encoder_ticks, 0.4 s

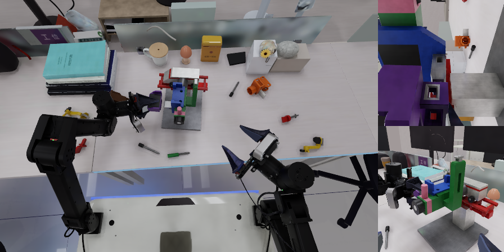R joints 5 22 16 8 -42 3, 220 -178 246, 71 71 1, 71 -71 -3, 86. L joints -7 123 57 65 73 92, 411 75 131, 15 -99 -1, 2 1 -100, 31. Camera 32 -29 793, 39 -3 -92, -4 -100 1
2105,2296,2230,2140,1568,2083,86,1969,3444,2700,2787,2875,3093,31

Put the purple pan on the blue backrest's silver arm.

2105,2296,2230,2140,1568,2083,87,1966,3444,2692,2794,2867,3087,0
